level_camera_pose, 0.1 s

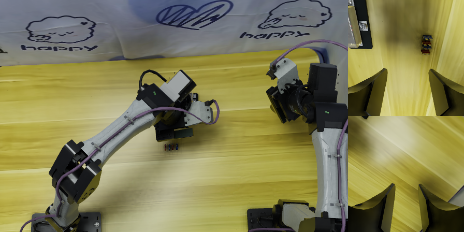R 275 1139 326, -40 79 46, 78 2 63, 35. L -17 1245 289, 29 96 -3, 7 -6 -100, 66. Camera 1338, 0 97 25, 100 0 0
R569785331460579546578502563035 L496811322529596497507494400066

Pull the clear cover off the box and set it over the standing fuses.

R561790338443572540558500581036 L500805330557582500502499400076
